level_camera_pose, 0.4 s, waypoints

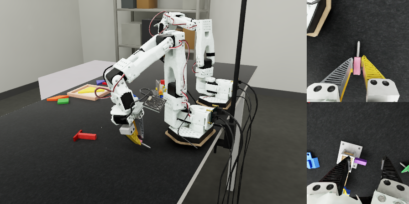R 50 218 1058, -12 98 14, 90 5 44, 40. L -44 308 579, 27 95 16, -42 27 -86, 9. Camera 340, 0 35 94, 100 0 0
R513554514488598514590505544040 L489577395527595516458527414009

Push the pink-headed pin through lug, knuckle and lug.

R508568496495600503597505522040 L483575404520598507409521464000
